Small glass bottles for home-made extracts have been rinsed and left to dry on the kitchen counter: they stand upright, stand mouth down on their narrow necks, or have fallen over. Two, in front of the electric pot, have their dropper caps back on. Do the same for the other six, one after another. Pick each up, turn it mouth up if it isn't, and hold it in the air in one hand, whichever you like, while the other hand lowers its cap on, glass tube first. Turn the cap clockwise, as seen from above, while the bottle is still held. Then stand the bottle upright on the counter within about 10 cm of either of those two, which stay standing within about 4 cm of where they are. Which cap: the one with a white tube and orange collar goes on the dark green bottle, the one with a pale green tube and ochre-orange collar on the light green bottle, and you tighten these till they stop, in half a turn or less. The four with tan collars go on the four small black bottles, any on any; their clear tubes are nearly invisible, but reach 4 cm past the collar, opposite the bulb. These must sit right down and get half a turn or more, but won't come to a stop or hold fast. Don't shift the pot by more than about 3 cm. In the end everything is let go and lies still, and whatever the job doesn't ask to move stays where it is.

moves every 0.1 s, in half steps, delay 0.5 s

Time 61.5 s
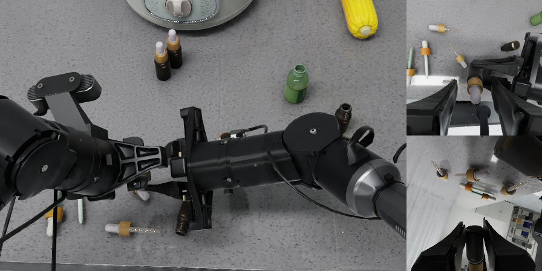C559 R470654324411545510507535406022 L468641319522591535595472512043

L501508503496486495485
L499508502498496499485
L499508502500498500485
L499508502500498500486
L501506503500498500488
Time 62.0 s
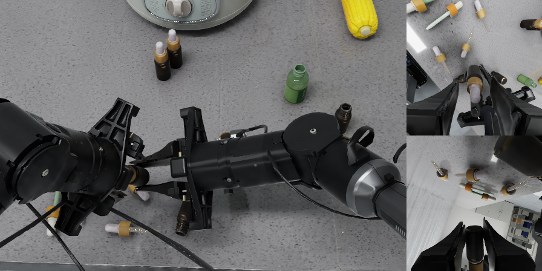C559 R470654324411545510507535406022 L468641320522591536543458580038

L499506502500498500489
L499504502500500500492
L499504502499500502492
R498496499 L499506502
R498496499 L501510503
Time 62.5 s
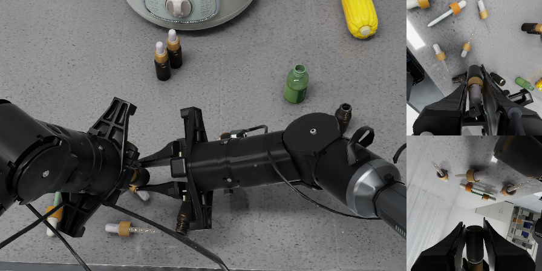C559 R470654325411545511507535406022 L468641320522591536539458582018

R498496499 L501510503510538516490
L501508503519576532490
R498496499 L501508503526606545490
R499494497 L499508502528616550490
R499494497 L501506503528618550490
R499496497 L502506501528618550490
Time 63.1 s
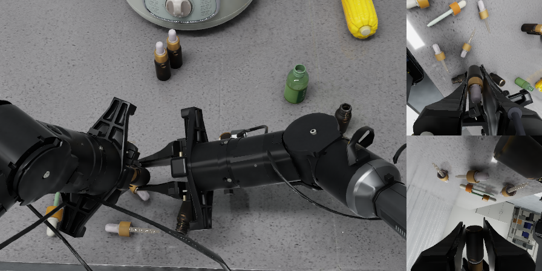C559 R470654325412545511506535406022 L468642320522590536540457581018

R499494497 L502506501528618550490
R498494499 L503506504529616549490
R498496499 L503506504526616550490
R498496499 L504506502526618550490
R498496499 L503506504526618550490
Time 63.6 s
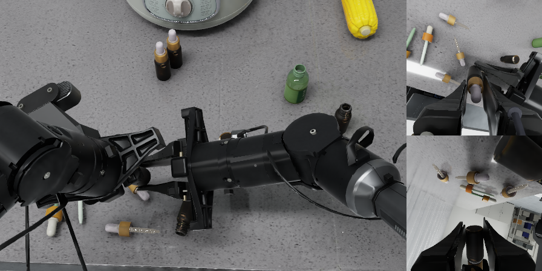C559 R470654325412546511506535406022 L469642320522590537592468523018

R498496499 L504506502526618550490
R498496499 L504506502526616550490
L504506502526616550490
L504508502526616550490
L502508501525618551490
